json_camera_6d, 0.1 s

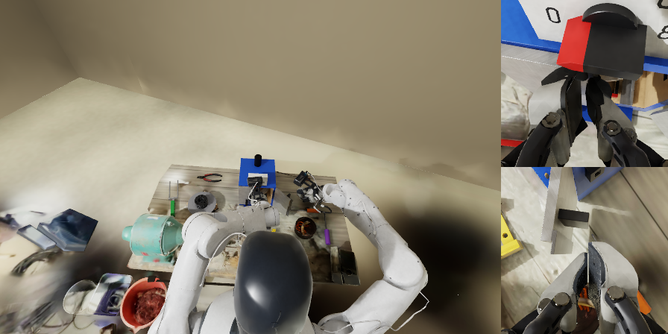R 235 136 1067, -56 13 82, 62 -59 52, 0. L 26 127 1114, -15 -33 93, 99 -11 12, 0. Camera 1106, 2 -65 -76
{"right": {"position": [0.235, 0.136, 1.067], "rotation": [-0.553, -0.796, -0.246, 0.620, -0.590, 0.516], "gripper": 0.000}, "left": {"position": [0.026, 0.127, 1.114], "rotation": [-0.064, -0.939, -0.339, 0.987, -0.110, 0.120], "gripper": 0.000}}

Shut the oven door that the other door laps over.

{"right": {"position": [0.221, 0.140, 1.082], "rotation": [-0.544, -0.801, -0.250, 0.627, -0.586, 0.513], "gripper": 0.000}, "left": {"position": [0.029, 0.136, 1.092], "rotation": [-0.061, -0.939, -0.339, 0.986, -0.109, 0.123], "gripper": 0.000}}
